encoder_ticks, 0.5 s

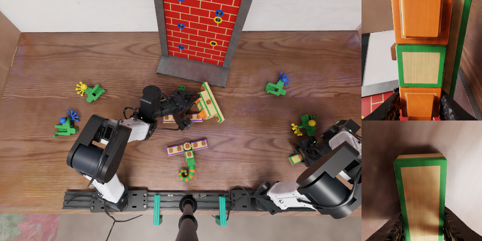R joints -48 92 45 -43 -1 20, 156 -431 16, -1 0 -100, -93 -35 1, 31. L joints -24 105 39 49 43 106, 353 -26 126, 39 -90 -22, 0 24 -97, 30. Camera 0 21 873, 34 1 -94, 0 -100 -1
1501,3093,2562,1557,2035,2275,31,1772,3242,2487,2607,2535,3249,30

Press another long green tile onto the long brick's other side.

1568,2987,2652,1364,2014,2217,20,1772,3242,2487,2607,2535,3249,20
